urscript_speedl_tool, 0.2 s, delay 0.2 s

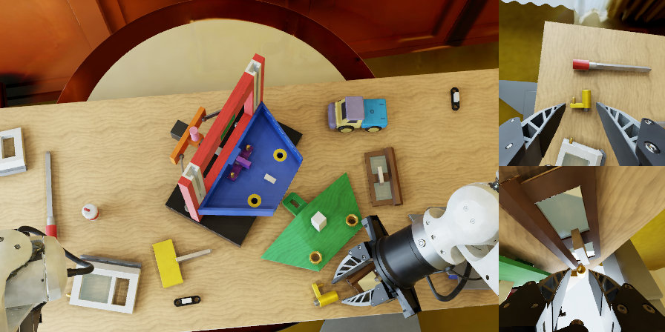R 137 969 107, -64 71 -29, 35 -7 -94, 28. L -321 967 106, -27 96 5, -14 -9 99, 49. Camera 1064, 0 96 29, 100 0 0

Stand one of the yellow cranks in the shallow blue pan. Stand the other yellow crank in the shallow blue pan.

speedl(in_tool([0.007, 0.002, 0.019, 0.00, 0.02, -0.01]), a=5) # right
rq_move(165) # right
speedl(in_tool([0.000, 0.001, 0.015, 0.00, 0.00, 0.00]), a=5) # left
rq_move(95) # left
